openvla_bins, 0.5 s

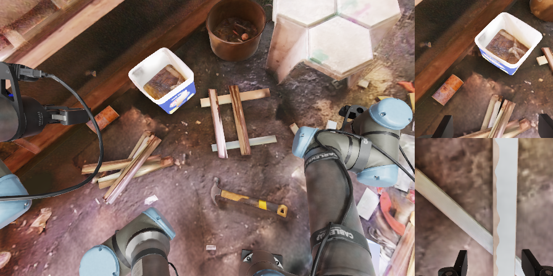R 417 45 814, 4 31 95, 94 30 -14, 60. L -319 -65 556, 14 -20 97, 99 11 -12, 87. Camera 914, -7 -28 -96

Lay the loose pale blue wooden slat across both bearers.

137 136 143 128 128 129 174 128 128 128 128 128 128 254
